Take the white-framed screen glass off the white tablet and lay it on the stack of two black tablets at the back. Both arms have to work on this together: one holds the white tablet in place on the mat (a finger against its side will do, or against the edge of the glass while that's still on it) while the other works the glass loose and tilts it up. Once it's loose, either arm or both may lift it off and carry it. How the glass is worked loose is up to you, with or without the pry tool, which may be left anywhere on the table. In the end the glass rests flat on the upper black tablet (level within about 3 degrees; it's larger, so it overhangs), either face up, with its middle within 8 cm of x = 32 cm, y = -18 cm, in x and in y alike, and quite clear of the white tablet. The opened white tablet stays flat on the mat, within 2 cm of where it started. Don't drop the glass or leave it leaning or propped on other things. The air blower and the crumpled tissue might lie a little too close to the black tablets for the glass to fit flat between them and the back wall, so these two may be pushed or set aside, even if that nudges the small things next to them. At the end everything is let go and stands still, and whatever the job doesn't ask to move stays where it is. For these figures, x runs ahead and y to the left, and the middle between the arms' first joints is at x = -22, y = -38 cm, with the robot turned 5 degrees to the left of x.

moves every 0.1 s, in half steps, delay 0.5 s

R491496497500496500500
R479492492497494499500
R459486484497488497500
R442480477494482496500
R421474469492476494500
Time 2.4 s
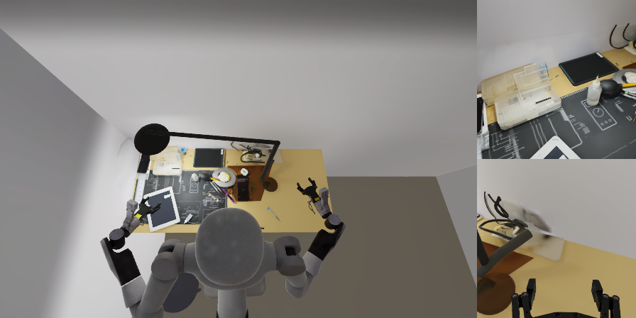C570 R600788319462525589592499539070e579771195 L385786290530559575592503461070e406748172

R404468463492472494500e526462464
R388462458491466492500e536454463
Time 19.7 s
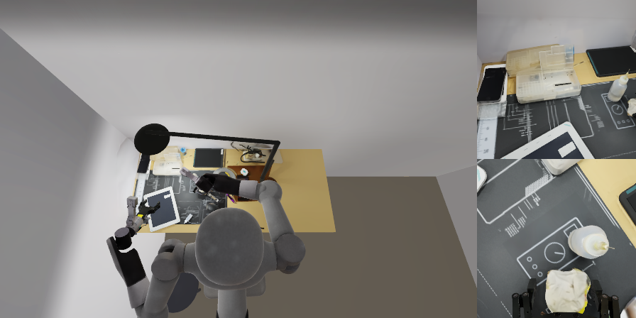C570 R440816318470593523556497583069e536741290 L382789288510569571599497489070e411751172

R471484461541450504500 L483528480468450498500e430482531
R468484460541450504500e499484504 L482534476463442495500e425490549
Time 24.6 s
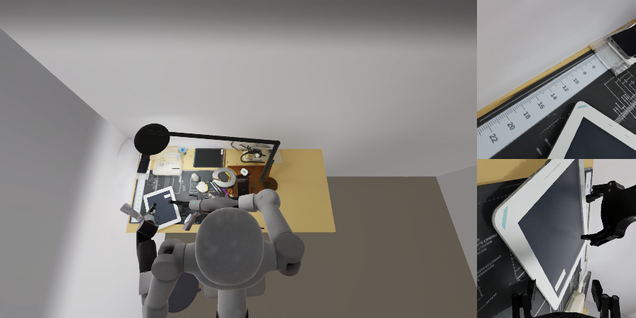C570 R403815289410543510457410503070e536755281 L366821282464581547559481578070e411757176

R492496482 L516498512
R492496482 L516498512
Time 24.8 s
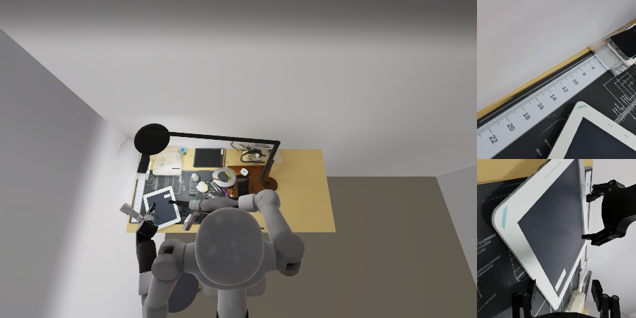C570 R403815289410543511457410503070e536756281 L366821282464580547559481578070e411756176

R494496481 L516498512
R494496481 L516498512
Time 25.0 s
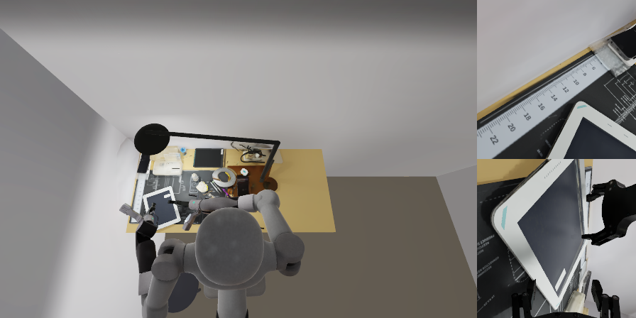C570 R402815289411543511457410503070e535756280 L365821282464581547559481578070e411756176

R492496482 L516498512
R492496482 L516498512
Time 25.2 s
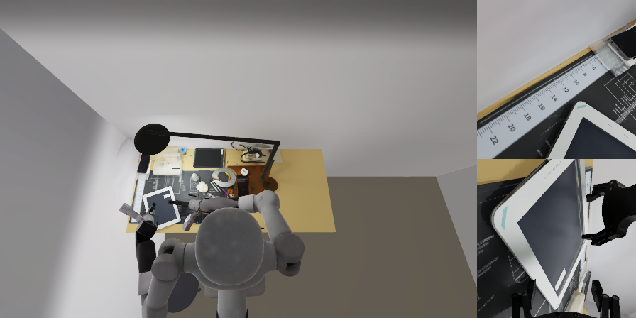C570 R402815289411543511457410503070e536757280 L365821282464581547559481578070e411756176

R494496481 L516498512
R494496481 L516498512
R492496482 L516498512
R492496482 L516498512
R494496481 L518494511502506493500
R494496481 L519492513501508489500
R492496482 L521482512498512486500
R492496482 L521476514497514484500
R494496481e502516487 L526468515496516482500
R494496481e503520484 L528462514496520480500
